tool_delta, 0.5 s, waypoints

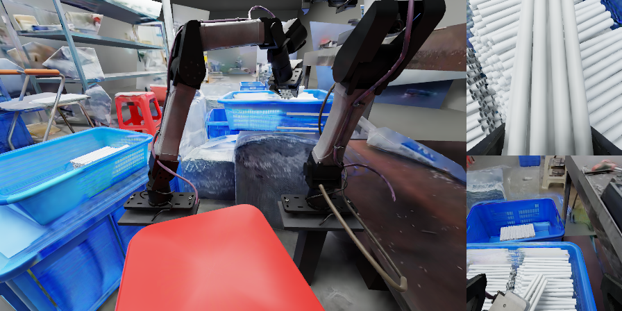R 268 -142 696, 13 36 93, 99 0 -13, 87. L 208 106 721, 43 74 52, 80 -4 -60, 49. Camera 704, 0 45 89, 100 0 0

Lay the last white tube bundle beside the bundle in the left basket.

R500500500500500500501 L518487451501512499459
